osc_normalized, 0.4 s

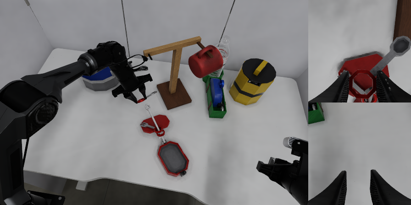R 208 -339 204, 61 -10 -79, -15 -99 0, 25. L 407 76 110, -2 -34 -94, 44 -85 29, 30. Camera 20 -46 716, 52 9 -85, 17 -98 0

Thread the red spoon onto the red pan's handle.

[0.000, 0.000, 0.000, 0.000, 0.000, 0.000, 0.47, -0.037, -0.011, -0.024, 0.004, 0.011, -0.002, 0.52]
